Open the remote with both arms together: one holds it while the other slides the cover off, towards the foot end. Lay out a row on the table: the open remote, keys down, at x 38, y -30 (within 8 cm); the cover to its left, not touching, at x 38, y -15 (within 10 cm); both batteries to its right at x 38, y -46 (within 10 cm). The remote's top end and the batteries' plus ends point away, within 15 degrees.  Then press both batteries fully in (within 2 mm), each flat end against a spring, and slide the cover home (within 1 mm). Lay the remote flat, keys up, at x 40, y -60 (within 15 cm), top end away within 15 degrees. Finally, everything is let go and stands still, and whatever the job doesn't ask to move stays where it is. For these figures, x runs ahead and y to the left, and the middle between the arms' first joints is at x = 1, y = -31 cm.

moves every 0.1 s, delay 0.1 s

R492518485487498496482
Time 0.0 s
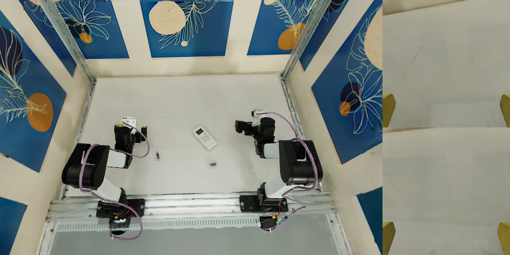C559 R567722394481544588598514514093 L425723390494541591599514501093

R484536469473496492482
R465530464470489488491
R454511468473483485500
R446495474477479483500
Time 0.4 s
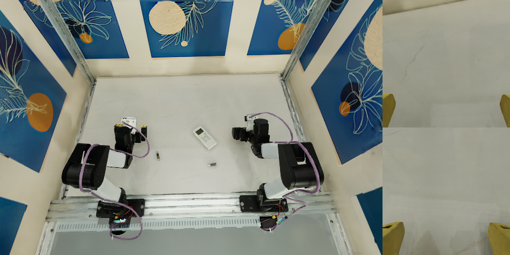C559 R559730386478564574597512519076 L425723390494541591599514501093

R445492474478478483500
R445495471477478482500
R446498468476479482500
R447500473478480483500
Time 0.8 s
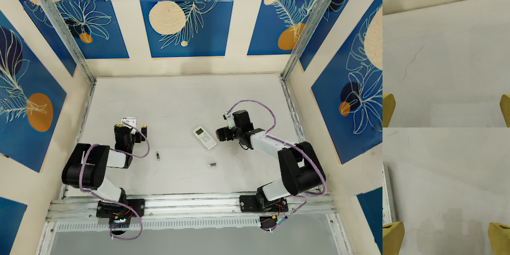C559 R537725381470578555590505543076 L425723390494541591599514501093

R448500478480481484500
R457499486486485487500
R464497493491488490500
R483499494494493493500
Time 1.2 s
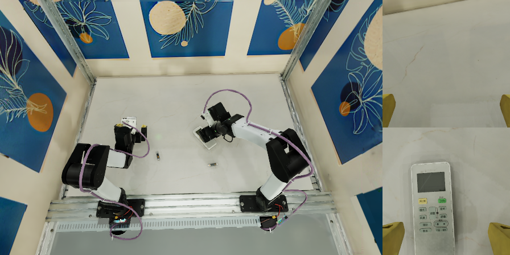C559 R517723378470588536580503560076 L425723390494541591599514501093

R496501495496496494500
R503501495497498495500
R503501497498499496500
R501499499499499497500
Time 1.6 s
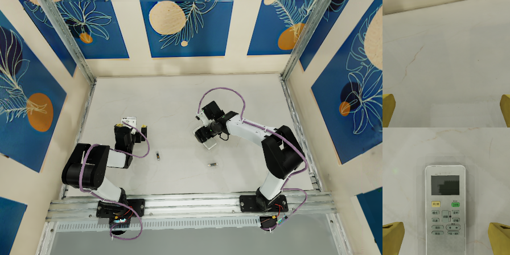C559 R514723377471590532578503563076 L425723390494541591599514501093

R500499499499499497500
hold
hold
hold
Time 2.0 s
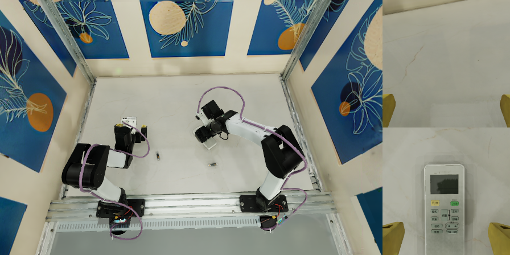C559 R514723377473591531578502563076 L425723390494541591599514501093

hold
hold
hold
hold
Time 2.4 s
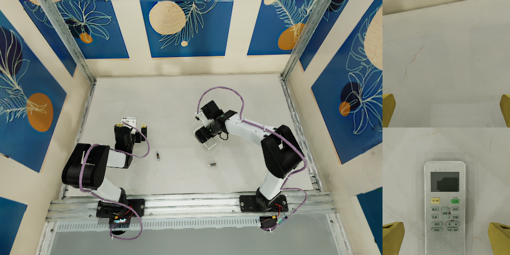C559 R515723376474592531577501563076 L425723390494541591599514501093

R500510500502500501500
R500519499503500502500
R500520498503500502500
R501523497503500502500
R499520501504500503500
R499520502504500503500
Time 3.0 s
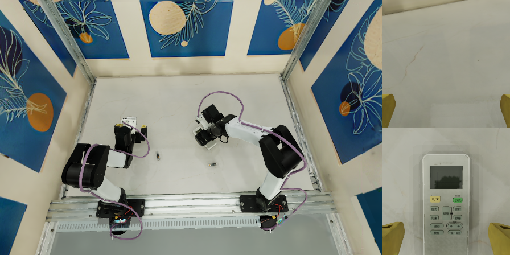C559 R515728375473591531577501564076 L425723390494541591599514501093

R499516502503500503500
R498514502503500503500
R499512502503500502500
R499514500
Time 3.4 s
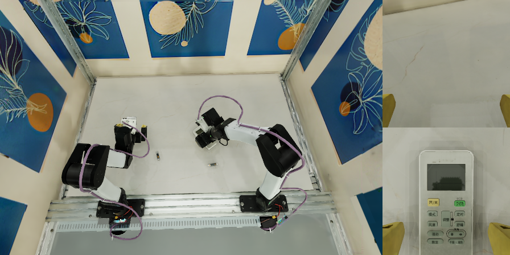C559 R515732376472590533577501564076 L425723390494541591599514501093

R500513499
R501514499
R501514499
R502512499
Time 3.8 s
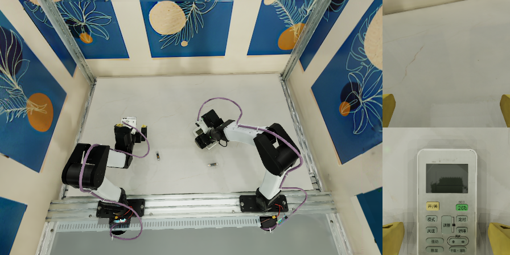C559 R514735376472590534577500564076 L425723390494541591599514501093

R502509499
R502506499
R502505499
R502506498
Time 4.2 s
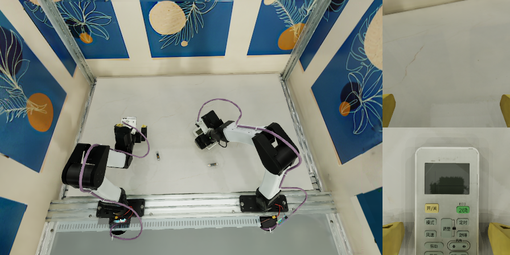C559 R514736376472590534577500564076 L425723390494541591599514501093

R502506498
R502505498
hold
hold
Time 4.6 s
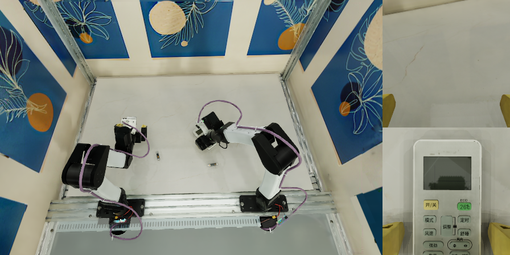C559 R515737375471590534577500564076 L425723390494541591599514501093

hold
hold
hold
R501500500499500500460 L500500500500500500482
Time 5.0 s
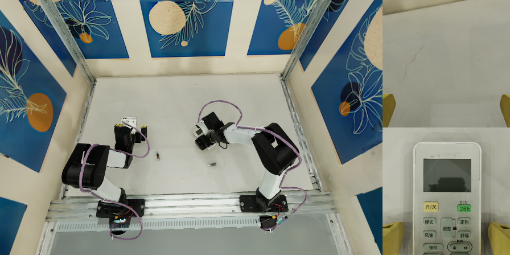C559 R515737376471589535577500564076 L425723390494541591599514501093

R501500500499500500460 L500500500500500500482
R501500500499500500460 L500500500500500500491
R501500499499500500460
R501500499499500500460
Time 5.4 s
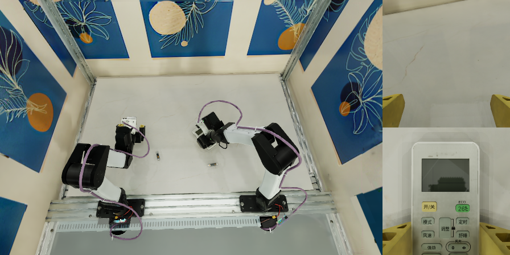C559 R515737376471589535577500564054 L425723390494541591599514501076

R500500499499500500460
R497490491495498502490 L518513487487508491500
R494479482490496504490 L537526473475516481500
R484458487489496516490 L552510472473520470500
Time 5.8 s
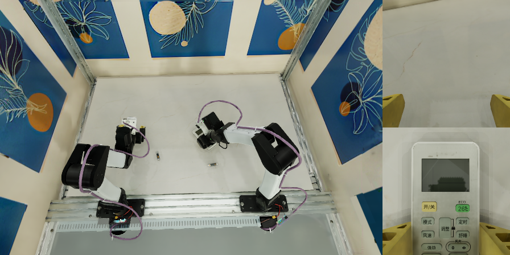C559 R515737375471590534577501564054 L427725388497547588599511498076

R472439494488496528490 L560488478477521462500
R469431506488501540490 L564469484481520456500
R470429515487505547490 L566461484481520453500
R473433516486505550490 L564459483480521452500
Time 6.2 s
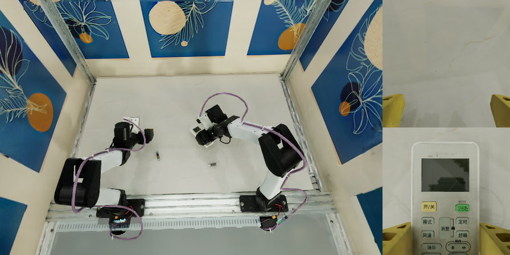C559 R511727374453585522574525563054 L442722383530557576595476480076

R471431518487504553490 L563455483481522452500
R470425521492503554490 L562450484484523453500
R471423521496501555490 L561447486487525454500
R477426515497500554490 L558448487490525456500
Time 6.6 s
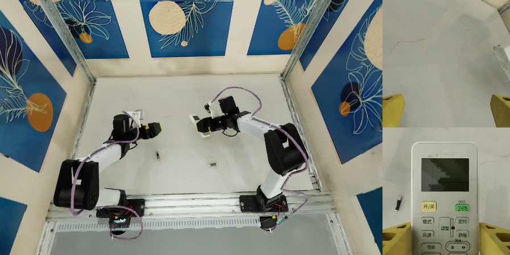C559 R507714382422560520561563549054 L459711380566546559570435472076

R483427511497500553490 L557444488493526457500
R487441504487502549490 L553445486493524459500
R491454498478502546490 L548449485492521461500
R492475494468502538490 L545474486478516466500
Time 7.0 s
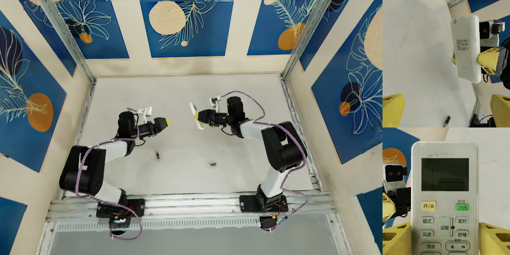C559 R503703386406523524530589535054 L475702378590520539532409473076

R492489492463501531490 L542499487465512471500
R494486493474499522490 L540504489470510480500
R496480494487497515490 L539496491481509487500
R496476495498497510490 L526484496495506491500
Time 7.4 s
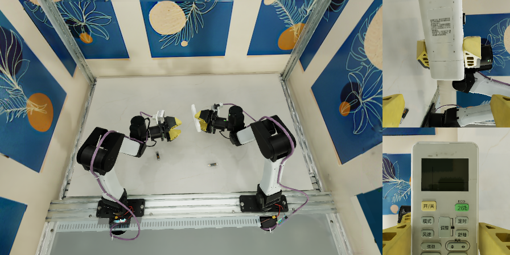C559 R502706386404507526507600498054 L489705374597507524507400502076

R496479495503496507490 L514480503501502494500
R496484494504496505490 L504486506502500496500
R496486494504496504490 L501491506502499498500
R497489495504497503490 L501492506502499498500
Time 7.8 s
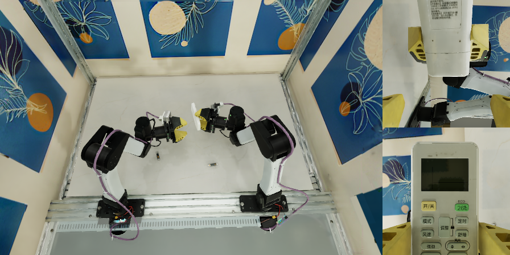C559 R502702385403503525501600496054 L494703372598503519502400505076

R497493497503498502490 L502492506503499498500
R498496498 L501493505
R499498499 L501497504
L500500503
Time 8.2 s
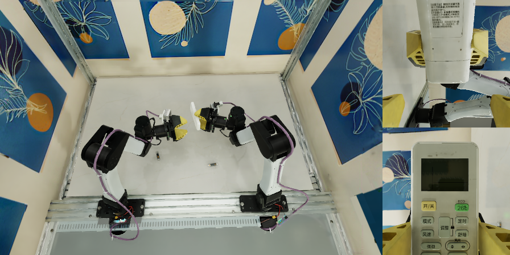C559 R501700384403499523499600499054 L494700373598501519500400503076

L500501502
hold
hold
hold
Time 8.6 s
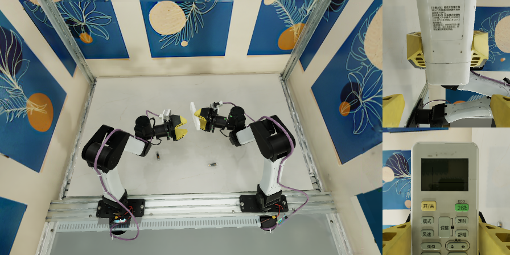C559 R501700384403499522499600499054 L494700373598501520500400503076

hold
hold
L509501502499499499500
L517501503499498499500
L518501504
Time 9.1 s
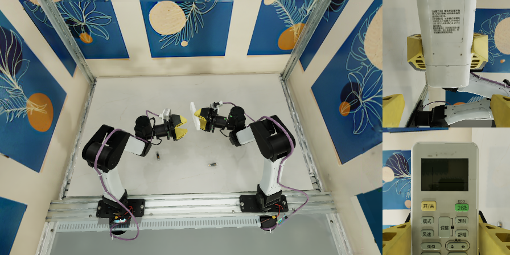C559 R501700384403499522499600499054 L495701374598501521500400503076

L518500503500498499500
L514499504500497499500
L512499504
L511499503
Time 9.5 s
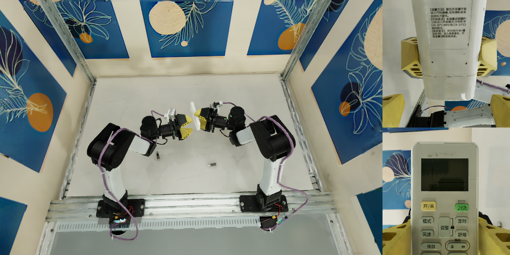C559 R501700384403499522499600499054 L501701375598500522499400503076

L510499503
L507501502
L507501501
L507501501
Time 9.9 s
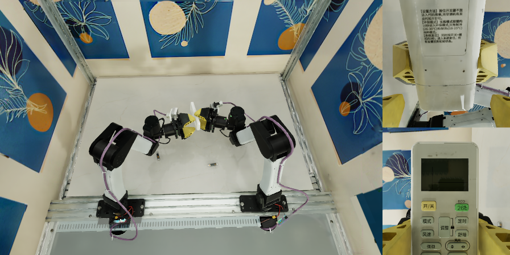C559 R501700384403499522499600499054 L503700376597499523499400502076

L508501501
L506503500
L504505499
L502505499
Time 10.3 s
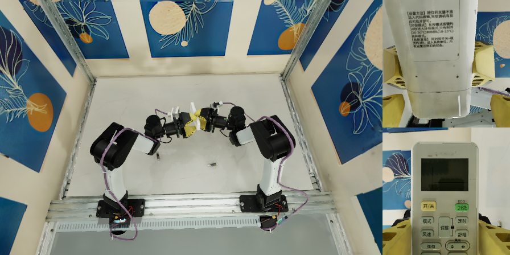C559 R501700384403500522499600498054 L505699377597498524498400501076

L502505499
L502505499
L502505498
L502505499
L501505499
L501503500
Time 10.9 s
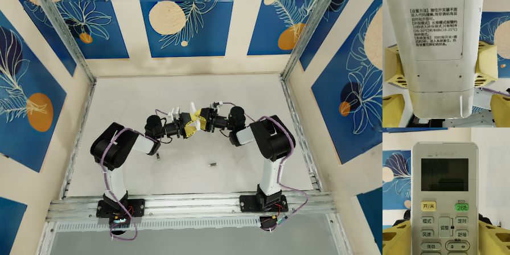C559 R501700384403500522499600499054 L505700376597499523498400502076

hold
hold
hold
hold
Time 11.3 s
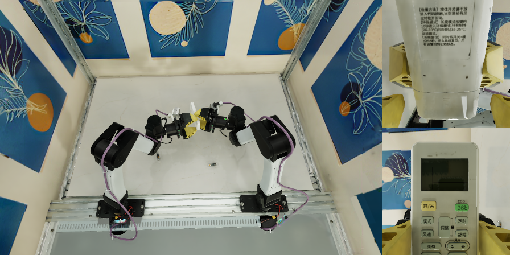C559 R501700384403500522499600499054 L506701376597500523499400504076

L500499500501499499460
L500499500500500499460
L500499500501500499460
L500498499501500499460
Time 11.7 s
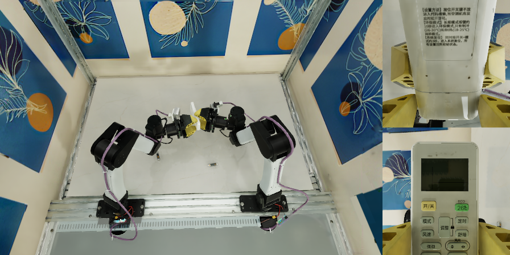C559 R501700384403500523499600499054 L506701376597500524499400504052

L500498499501500499460
L499498499501500499460
L500498497501502499490
L500498494502504499490
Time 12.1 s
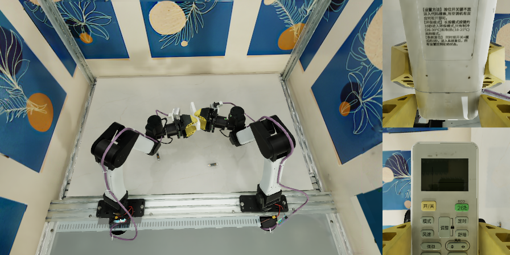C559 R501700384403500523499600499054 L506701376597500524499400505052

L501498490502504499490
L502498487501504500490
L502498485501504500490
L502498485501504500490
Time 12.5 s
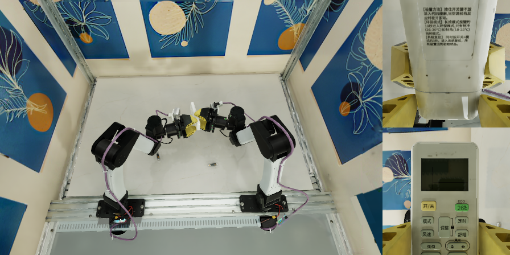C559 R501700384403500523499600499054 L506701376597500524499400504052

L503498482501505500490
L503498480501505500490
L504498478501505500490
L504497477501505500490
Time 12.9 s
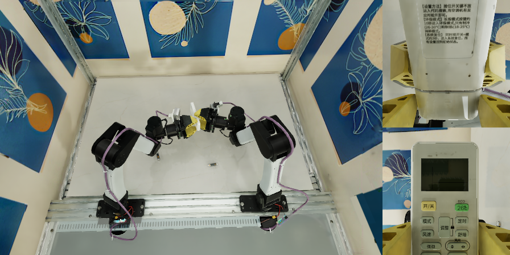C559 R501700384402500522500600499054 L506701376597499524498400504052

L504497479501505500490
L503497482500505500490
L502497484500505501490
L502497484500505501490
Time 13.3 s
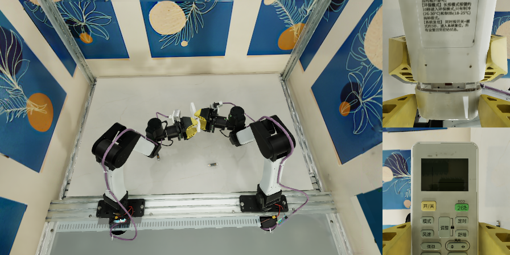C559 R501700384402500522500600499054 L506701374597499524498400503052

L502497484500505501490
L502497484500505501490
L502497487500505501490
L501498493500504500490
L500498496
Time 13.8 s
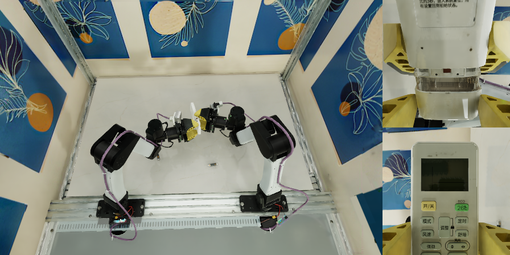C559 R501700384402500522499600498054 L507701371598499521498400504052

L500498498
L500499498
hold
hold
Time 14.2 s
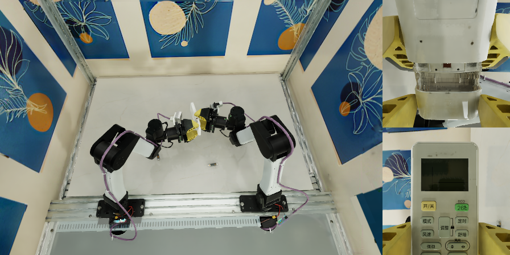C559 R501700384402500522499600498054 L507701370598499519499400504052

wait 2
L499499501
L499499501
L499499501
L499499502
L499499502
L487522490487501508490
L475544479473503516490
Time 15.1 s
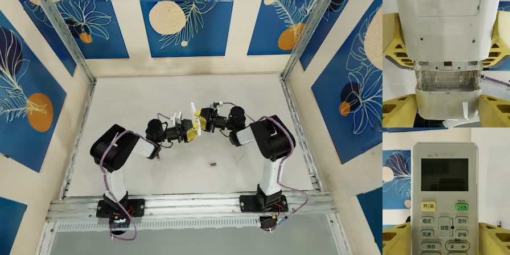C559 R501700384402500522499600499054 L507701369598500518499400504052

L466555477470502526490
R502500502 L460561484472500533490
R502500502 L461548492483501537490
R502501502 L462538496490504540490
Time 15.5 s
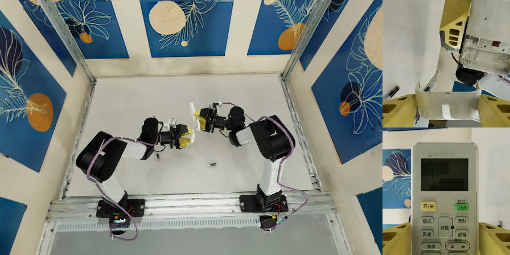C559 R501700384402499522499600499054 L498710364597522515518405524053

R501500502 L464528502497507543490
R501500502 L460526505501508546490
L456530505501509550490
L452533502499510552490
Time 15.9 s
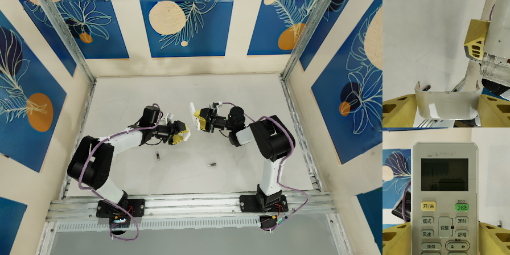C559 R501700384402499522499600499054 L492711369586550512548414519053

L450539499496509553490
L448546497492509554490
L447545495490508554490
L449539495490508553490
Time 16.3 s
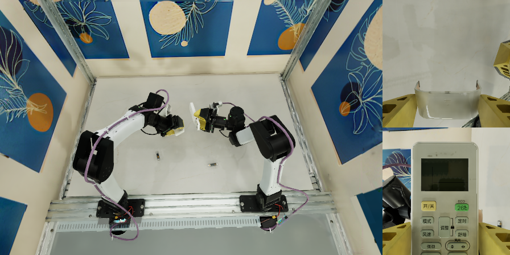C559 R501700384402499522499600499054 L483714376559580511579440511053

L454533500492508550490
L458529505493507547490
L469535510495506539490
L479540511496505532490
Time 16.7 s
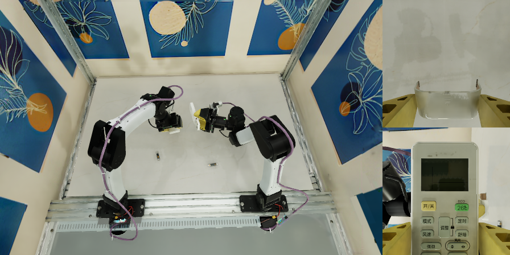C559 R501700384402499522499600499054 L477720382527596508596473505053

L479547498493504526490
L477549489491502521490
L475541485491501517490
L475536484492501514490
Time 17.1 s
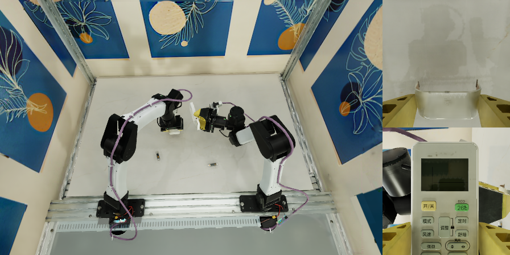C559 R501700384402499522499600499054 L476730384511599505599489503052

L478528486493501512490
L481523488494501511490
L482519490494501511490
L482518490494501511490
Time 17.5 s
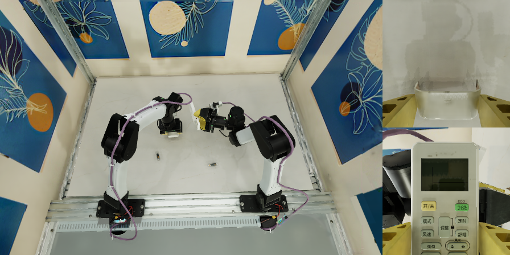C559 R501700384402499522499600499054 L475734383509600504600491503052

L481518489493501511490
L481518489493501511490
L484515490494501510490
L487508490495501508490
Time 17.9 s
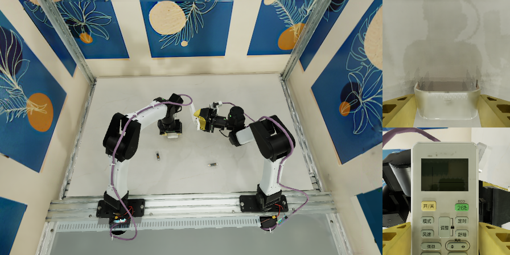C559 R501700384402500522499600499054 L474737382505600502600495503052

L491502492497501505490
L494500495498500503490
L497500496
L499500498
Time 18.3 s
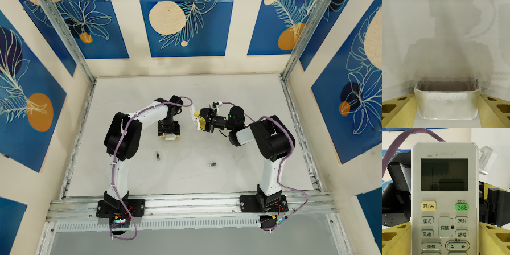C559 R501700384402500522499600499054 L471738381499600500600501502053

hold
hold
hold
hold
L501500500500500499528
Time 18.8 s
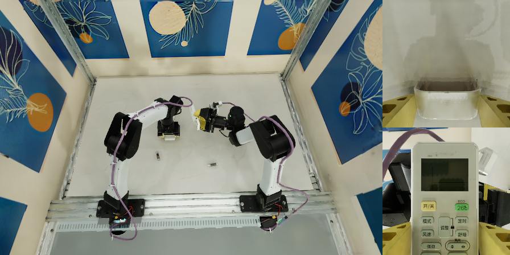C559 R501700384402500522499600499054 L470738380499600499600501502053

L501500500500500499528
L501500500500500499523
hold
hold
